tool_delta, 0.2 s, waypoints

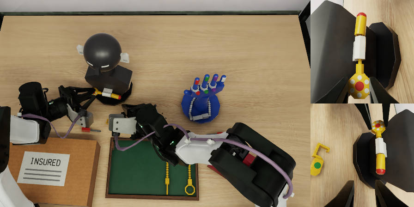R -86 812 332, -63 47 62, 11 -74 66, 24. L -197 816 388, 77 32 56, -6 90 -43, 25. Camera 871, 1 92 40, 100 -1 0

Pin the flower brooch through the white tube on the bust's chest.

R487509468502489511499 L505503497495491490488
